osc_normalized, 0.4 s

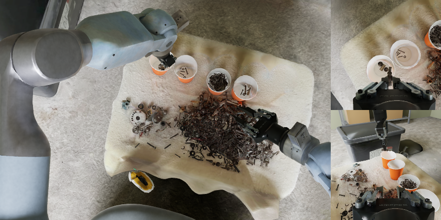R 482 -129 171, 39 75 -54, 89 -46 0, 30. L 595 115 129, 13 -2 -99, -58 -82 -6, 10. Camera 132 -10 1302, 26 7 -96, 25 -97 0

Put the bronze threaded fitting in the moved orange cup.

[0.000, 0.000, 0.000, 0.000, 0.000, 0.000, 0.43, 0.110, 0.057, -0.181, 0.002, -0.006, 0.024, 0.94]
